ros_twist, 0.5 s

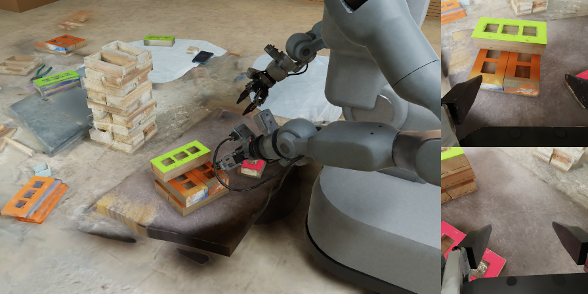R 405 -146 203, 53 41 -74, 66 -75 6, 79. L 301 184 226, 78 -21 -60, -25 -97 1, 101. Camera -144 1025 927, 39 -72 -57, -88 -47 0

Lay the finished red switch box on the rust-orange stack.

right_twist: {linear: {x: -0.026, y: -0.104, z: -0.016}, angular: {x: -0.03, y: 0.00, z: -0.16}}
right_gripper: {position: 0.072}
left_twist: {linear: {x: 0.003, y: -0.066, z: -0.011}, angular: {x: 0.03, y: 0.02, z: -0.31}}
left_gripper: {position: 0.101}
